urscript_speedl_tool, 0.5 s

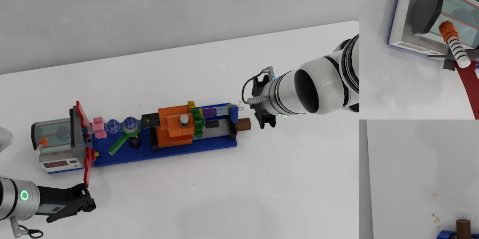R 139 642 360, -7 90 42, 14 43 -89, 0. L -157 686 184, 45 87 18, 79 -49 36, 0. Camera 785, 0 89 46, 100 0 0

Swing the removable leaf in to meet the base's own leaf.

speedl(in_tool([0.000, 0.000, 0.000, 0.00, 0.00, 0.00]), a=5) # right
rq_move(255) # right
speedl(in_tool([0.001, -0.001, 0.000, 0.00, 0.00, 0.00]), a=5) # left
rq_move(255) # left
